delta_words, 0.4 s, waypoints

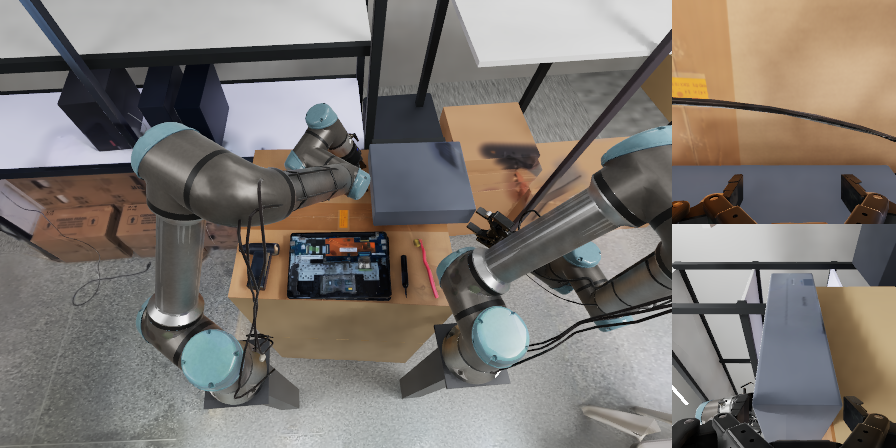R 397 976 559, -73 -1 68, 0 100 1, 87. L 73 969 698, 42 91 0, -2 0 100, 88. Camera 1021, -2 88 48, 100 2 0

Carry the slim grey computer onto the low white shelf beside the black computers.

R left 23 down 1 away 24 tipaway 0 open 1 L left 10 up 14 away 4 tipaway 0
